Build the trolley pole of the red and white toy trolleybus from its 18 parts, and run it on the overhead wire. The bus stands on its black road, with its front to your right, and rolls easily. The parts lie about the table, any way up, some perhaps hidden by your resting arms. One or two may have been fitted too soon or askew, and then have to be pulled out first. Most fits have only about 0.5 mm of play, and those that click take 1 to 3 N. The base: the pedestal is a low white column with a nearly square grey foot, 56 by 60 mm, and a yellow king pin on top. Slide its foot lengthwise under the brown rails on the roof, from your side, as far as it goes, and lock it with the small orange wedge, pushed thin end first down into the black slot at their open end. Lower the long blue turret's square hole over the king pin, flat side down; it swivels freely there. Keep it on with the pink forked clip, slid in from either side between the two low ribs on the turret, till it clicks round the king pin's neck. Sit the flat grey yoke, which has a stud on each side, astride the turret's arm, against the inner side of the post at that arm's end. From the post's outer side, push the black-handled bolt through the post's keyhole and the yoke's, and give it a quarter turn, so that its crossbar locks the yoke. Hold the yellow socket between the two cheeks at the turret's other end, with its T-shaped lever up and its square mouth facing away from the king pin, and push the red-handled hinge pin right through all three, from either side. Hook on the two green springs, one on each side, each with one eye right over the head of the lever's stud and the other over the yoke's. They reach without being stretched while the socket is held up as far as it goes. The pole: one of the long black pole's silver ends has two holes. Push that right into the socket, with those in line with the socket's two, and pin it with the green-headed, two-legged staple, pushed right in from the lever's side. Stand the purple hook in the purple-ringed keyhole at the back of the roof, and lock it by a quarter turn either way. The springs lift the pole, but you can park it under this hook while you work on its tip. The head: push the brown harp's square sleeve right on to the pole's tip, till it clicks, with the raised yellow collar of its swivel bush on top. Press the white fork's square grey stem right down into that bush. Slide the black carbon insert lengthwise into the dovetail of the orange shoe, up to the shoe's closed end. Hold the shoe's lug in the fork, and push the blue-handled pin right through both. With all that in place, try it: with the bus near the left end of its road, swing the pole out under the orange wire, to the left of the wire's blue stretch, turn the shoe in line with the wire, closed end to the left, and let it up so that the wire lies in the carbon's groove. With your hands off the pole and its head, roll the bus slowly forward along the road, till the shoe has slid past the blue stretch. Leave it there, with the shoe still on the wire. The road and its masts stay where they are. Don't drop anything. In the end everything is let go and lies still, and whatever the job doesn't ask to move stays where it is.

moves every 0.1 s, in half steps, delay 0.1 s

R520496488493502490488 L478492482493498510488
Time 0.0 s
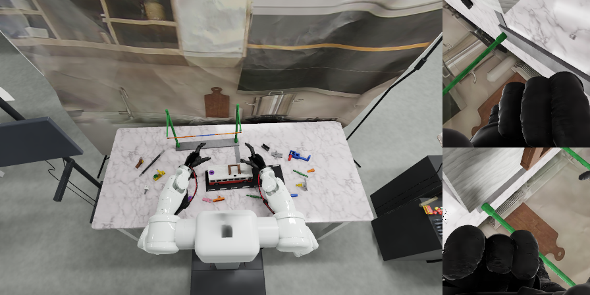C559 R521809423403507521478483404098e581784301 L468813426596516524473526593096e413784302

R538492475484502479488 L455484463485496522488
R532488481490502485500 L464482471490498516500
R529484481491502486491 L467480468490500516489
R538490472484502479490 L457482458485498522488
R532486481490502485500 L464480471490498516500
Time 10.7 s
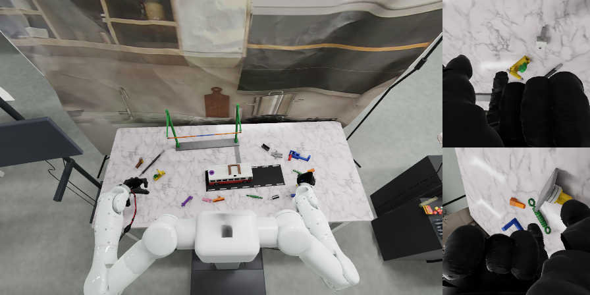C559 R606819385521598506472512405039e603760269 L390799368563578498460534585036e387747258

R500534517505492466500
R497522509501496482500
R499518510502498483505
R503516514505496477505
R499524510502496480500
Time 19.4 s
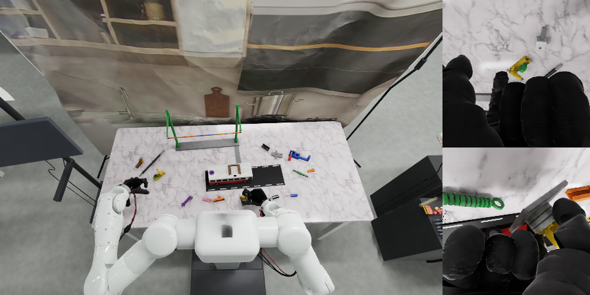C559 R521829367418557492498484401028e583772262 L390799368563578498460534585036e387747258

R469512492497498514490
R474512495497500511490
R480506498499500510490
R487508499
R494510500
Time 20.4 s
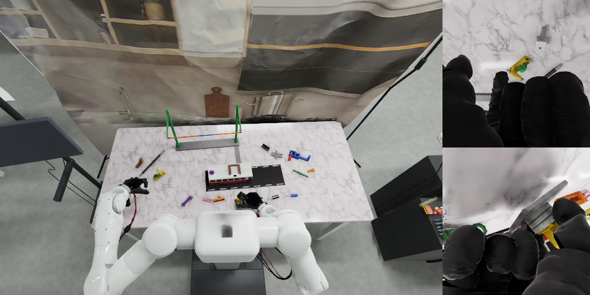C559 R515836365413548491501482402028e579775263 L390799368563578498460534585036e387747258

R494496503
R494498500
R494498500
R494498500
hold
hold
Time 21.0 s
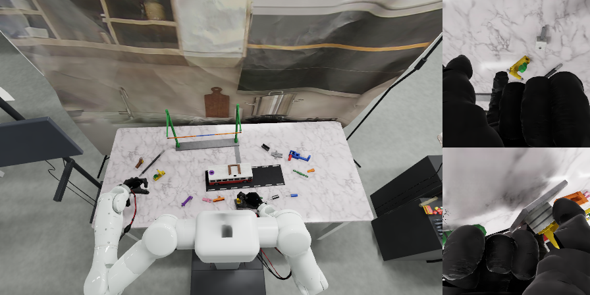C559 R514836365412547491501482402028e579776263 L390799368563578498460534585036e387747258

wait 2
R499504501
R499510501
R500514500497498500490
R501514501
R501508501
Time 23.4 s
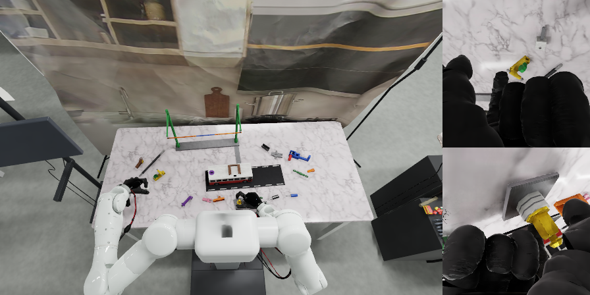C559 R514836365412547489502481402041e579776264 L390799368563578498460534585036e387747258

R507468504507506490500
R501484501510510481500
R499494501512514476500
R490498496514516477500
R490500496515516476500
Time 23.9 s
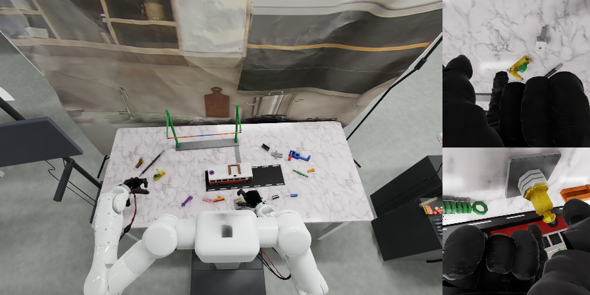C559 R515831367421561501491490401041e577774259 L390799368563578498460534585036e387747258

R491500495507508487500
R494498494
hold
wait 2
R504516498500502500500
R507530498
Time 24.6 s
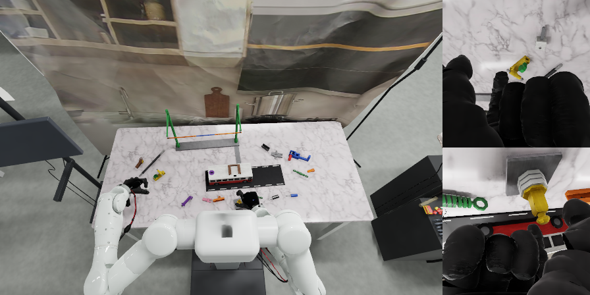C559 R514831366426566508485496401041e574773256 L390799368563578498460534585036e387747258

R507534498499504499500
R503526500
R501522501
R501518501
R500514500
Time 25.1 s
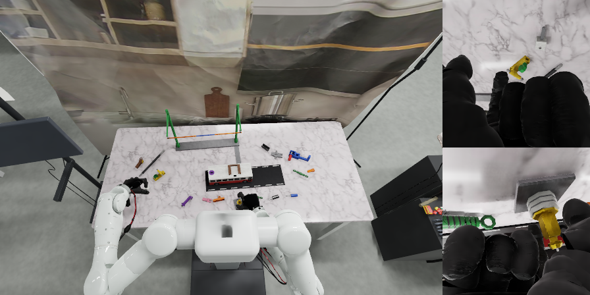C559 R515838366426567509483495402041e573774257 L390799368563578498460534585036e387747258

R499514499
R497516500
R497514500
R497508500500500500460
R497502500500500500460
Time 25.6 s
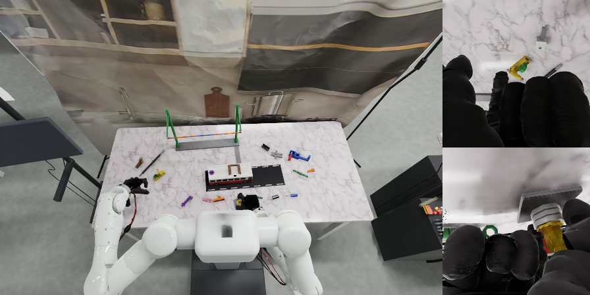C559 R515841366426567509483495402035e572775258 L390799368563578498460534585036e387747258

R500502500500500500474
R500502500500500500474
R500502500500500500474
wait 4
R501488499
R501472499
R501460501
R503458503
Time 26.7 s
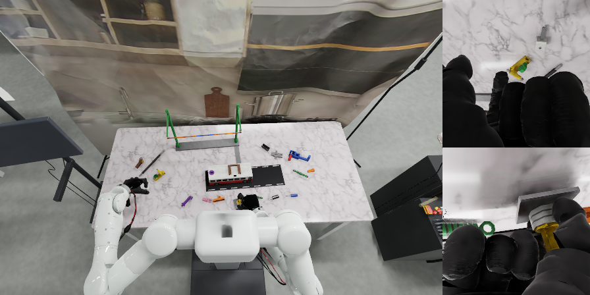C559 R515838365426567509484495402029e572774257 L390799368563578498460534585036e387747258

R501472501
R501488501
R503496503
R503496503
R503496503
R503496503
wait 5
R495482520500504500490 L528504505507506498500
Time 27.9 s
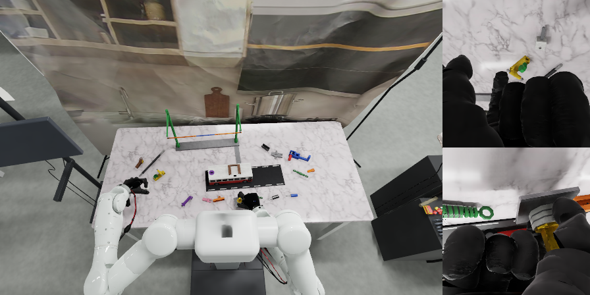C559 R515834366426567509483495402029e573773256 L390799368563578498460534585036e387747258

R492466540500510500490 L558506509514512497500
R487456548503510503490 L571506507515514495500
R484456546503508503490 L572506508517514497500
R484456548501510501490 L574508510518514495500
R484456548501510501490 L572506508517514494500
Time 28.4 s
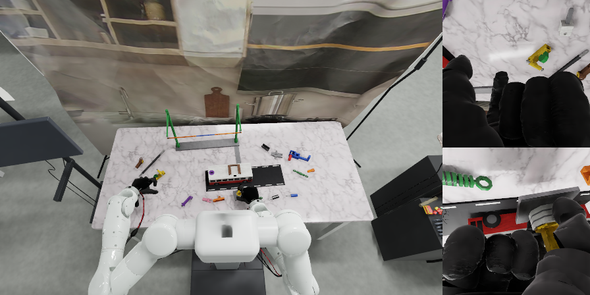C559 R514826375427567515475495403029e569777259 L403801371564577502469523592036e391750255

R485456547503510503490 L569506508515512495505
R485456547503510503490 L574506510517514497505
R485460544501508501490 L572506508515514495500
R487472540501506501490 L572506508515514495500
R489482534501504501490 L574506510518514495500
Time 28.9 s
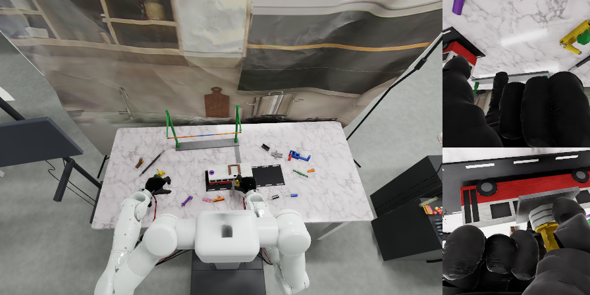C559 R511817386428566522467496406029e563782265 L420802373566575506480510598038e394754254

R491490527500504500490 L572506508517512494500
R492502520 L572506508515512495500
R492514514 L574504510517514497500
R495518511 L571504510515514495500
R495510509 L571506510515514495505
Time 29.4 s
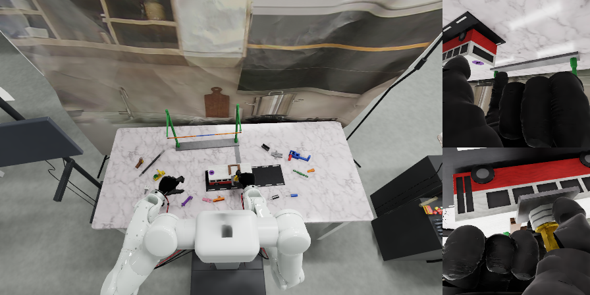C559 R510817392429566524464496407029e560784270 L437804375569572510492494599038e397759256

R496502504 L571508510517514494505
L569508508514512494500
L569508508515512495500
L572506511518514495500
L567508508515512495500
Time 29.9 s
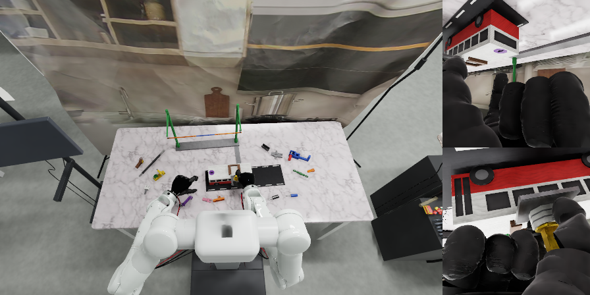C559 R510818392429566524465496407029e559785271 L455806378572568512503479598042e400766260

L568508510515512495500
L572508511515512495500
L568506510515512495500
L568506510515514495505
L567508511515514495505
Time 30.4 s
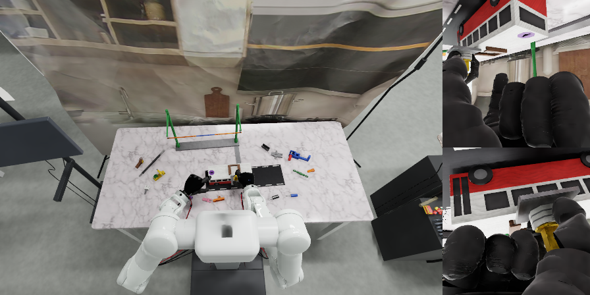C559 R510817393429566524465496407029e559785271 L472807380575564514513465593043e404773267

L562506510514512497500
L540504508508506497500
L533502506507506498500
L531504505508506500500
L531504505507506498500
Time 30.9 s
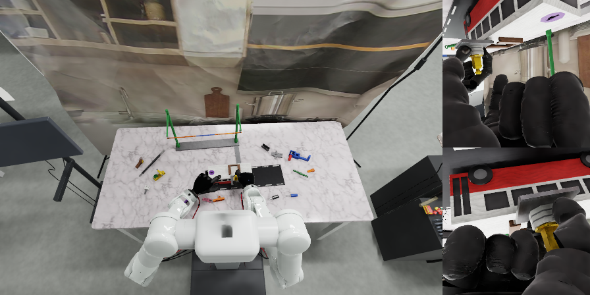C559 R510817393429566524465496407029e559785271 L484808382577562514520455587046e408778273

L527504504506504497500
L521502504504504498500
L517502502503504500500
L516502504504504498500
L517502502
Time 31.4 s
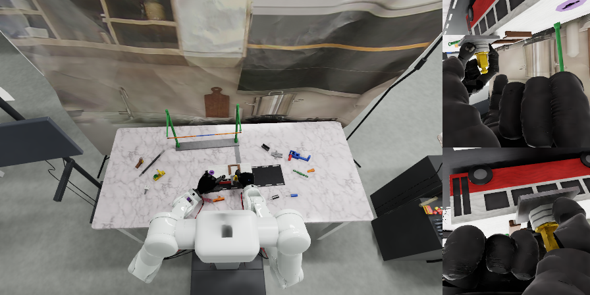C559 R510817393429566524465496407029e559785271 L489809383579560514522451584046e410780276

L516504501503502500500
L513502501
L507502501
hold
hold
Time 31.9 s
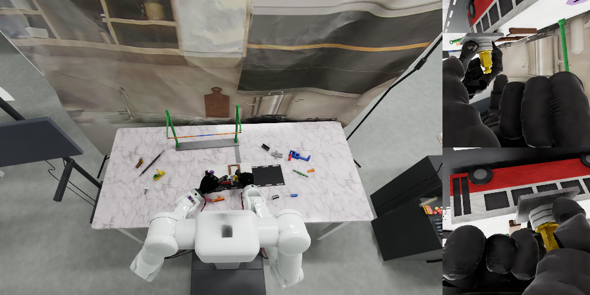C559 R510817393429566524465496407029e559785271 L492809383579560514523449583046e412781277

hold
R500502503
R499506507
R499506510
R500506508
R500504511
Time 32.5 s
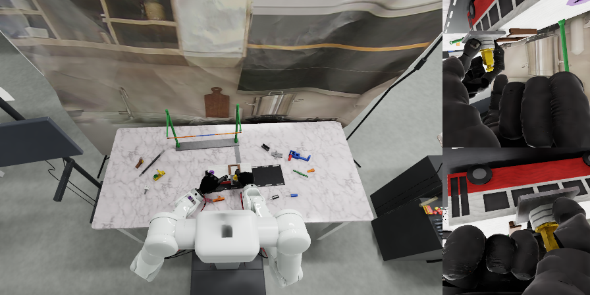C559 R509818394429566524465496406028e559786272 L492809383579560514523449583046e412781277

R500502511
R500500511
R500500511
R502500507
hold
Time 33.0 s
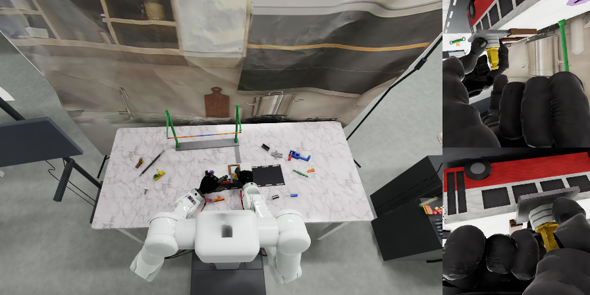C559 R509819396429566524465496406028e558786275 L492809383579560514523449583046e412781278

hold
hold
R500500506
R500500511
R499500516
R499500516
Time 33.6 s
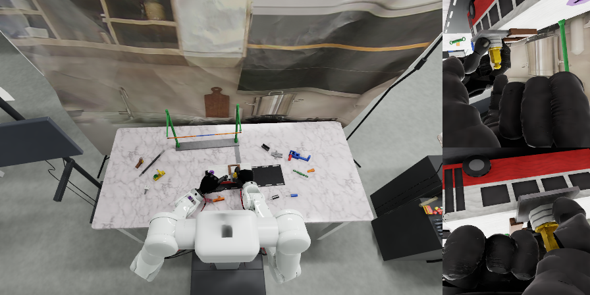C559 R509819398429566524465496406028e558787276 L492809383579560514523449583046e412781278

R499500518
R499500521
R498500523
R498500523
R500500514
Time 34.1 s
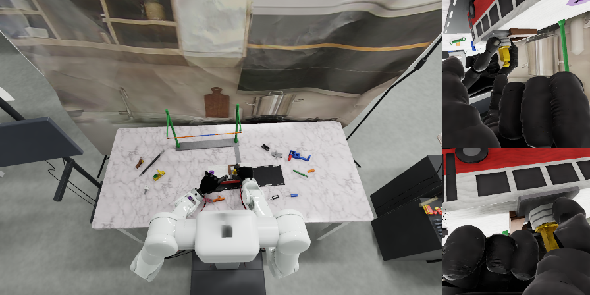C559 R509819403429566524465496406028e557788281 L492809383579560514523449583046e412781278

R500500511
R500500514
R499500516
R500500514
R500500514
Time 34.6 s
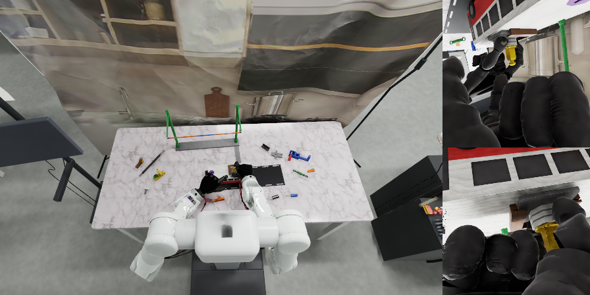C559 R508819406429566524465496406028e556789284 L492809383579560514523449583046e412781278

R500500514
R499500510
R500500503
R500502500
hold
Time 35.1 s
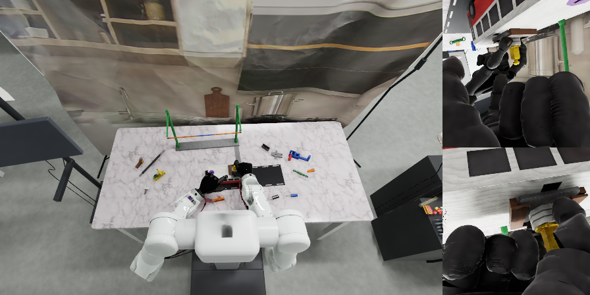C559 R508819409429566524465496406028e555789286 L492809383579560514523449583046e412781278

hold
R500500500500500500514
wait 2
R500500500500502500493
R500500500500502500492
hold
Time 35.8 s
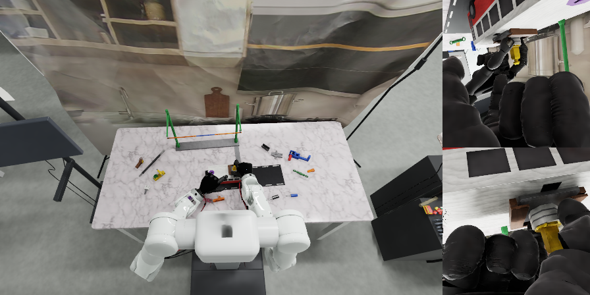C559 R508819409429566524465496407033e555789286 L492809383579560514523449583046e412781278

hold
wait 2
R503502500500500500507
R501502501500500500507
R501502501500500500509
R501500501500500500507
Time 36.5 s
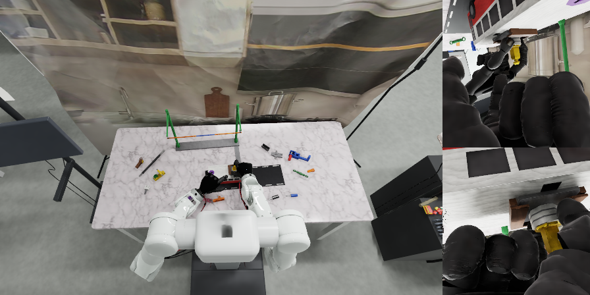C559 R508819409429566524464496407035e555789286 L492809383579560514523449583046e412781278

hold
hold
hold
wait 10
R496480507
R489460509
